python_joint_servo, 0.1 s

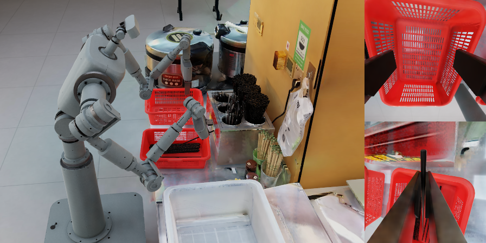R joints 162 -98 -106 -95 19 104 31, 494 -32 189, 35 39 -85, 4 -92 -40, 5. L joints -151 -89 101 -114 -10 140 -17, 456 412 197, 0 -1 -100, 0 -100 1, 88. Camera 168 -1551 1320, 11 82 -56, 99 -13 0
right.servo_j([2.831, -1.710, -1.856, -1.650, 0.330, 1.810, 0.533])
right.gripper.move(0.005)
left.servo_j([-2.644, -1.560, 1.771, -1.991, -0.169, 2.448, -0.302])
left.gripper.move(0.088)

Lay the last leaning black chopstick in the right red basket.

right.servo_j([2.841, -1.733, -1.989, -1.492, 0.241, 1.967, 0.677])
right.gripper.move(0.000)
